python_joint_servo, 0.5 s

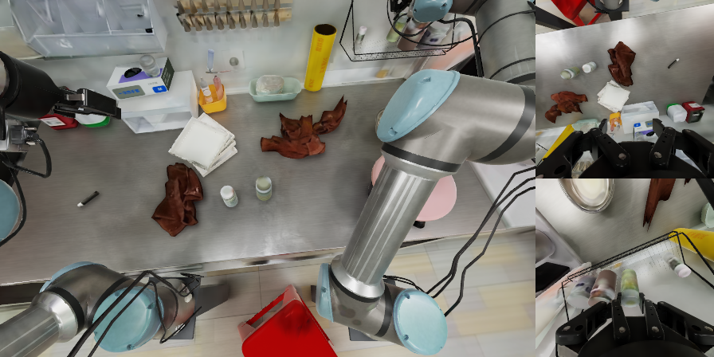R joints 73 -48 48 -123 -92 1, 902 -451 318, 51 -19 -84, 32 95 -1, 37. L joints 71 -126 113 -103 -82 -15, 376 357 415, 47 -1 -88, 3 100 1, 87. Camera 77 10 746, 43 1 -90, 1 -100 0
right.servo_j([1.276, -0.840, 0.834, -2.146, -1.601, 0.019])
right.gripper.move(0.037)
left.servo_j([1.245, -2.203, 1.966, -1.806, -1.431, -0.259])
left.gripper.move(0.087)

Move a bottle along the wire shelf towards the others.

right.servo_j([1.279, -0.839, 0.828, -2.141, -1.608, 0.040])
right.gripper.move(0.000)
